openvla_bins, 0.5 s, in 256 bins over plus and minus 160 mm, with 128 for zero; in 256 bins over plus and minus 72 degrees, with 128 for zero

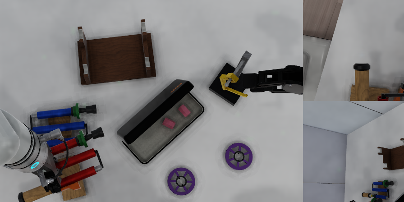R 143 -25 659, -87 2 50, 50 15 86, 25. L -167 114 820, 5 28 96, -37 -89 27, 15. Camera 924, 0 -26 -97

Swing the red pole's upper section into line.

100 114 141 126 128 125 100 147 91 113 121 132 93 0
